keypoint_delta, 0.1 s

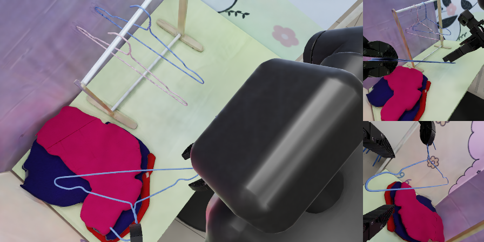R 6 783 -2, -87 27 -42, -18 62 76, 105. L -109 656 -134, -20 59 78, -11 78 -62, 4. Camera 1012, 0 98 19, 100 0 0

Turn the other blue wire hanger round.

R500500500501497497499503503 L501500502501496502500503496
